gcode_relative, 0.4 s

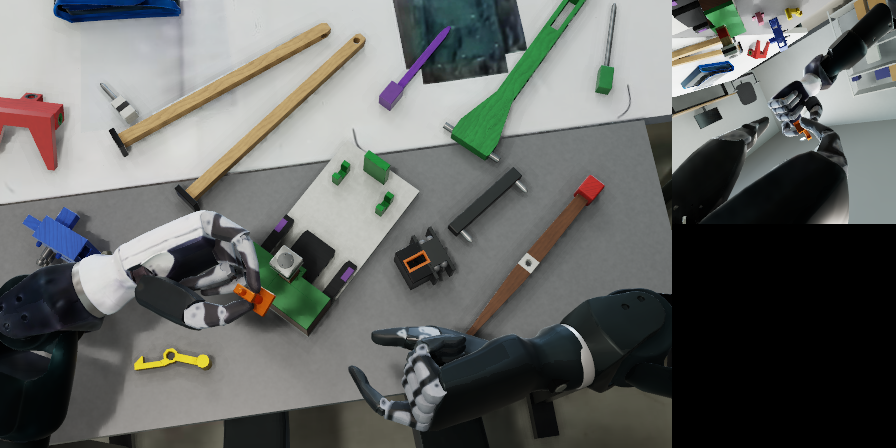R 289 -15 214, 54 81 -21, -72 58 37, 32, tips 20 90 174, 21 141 190, 2 93 123, -16 98 125, -34 101 121. L 340 75 269, -61 -71 35, 79 -56 24, 6, tips 11 97 167, 13 127 176, 20 94 118, 37 92 111, 53 94 119. Camera 182 26 1018, 27 -3 -96, -11 -99 0

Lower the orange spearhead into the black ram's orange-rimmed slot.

T1 G91 G1 X13.1 Y17.7 Z13.6 A-3.1 B-16.2 C0.9 S30.1
T2 G91 G1 X2.9 Y1.3 Z4.7 A-1.6 B1.0 C-0.6 S0.0
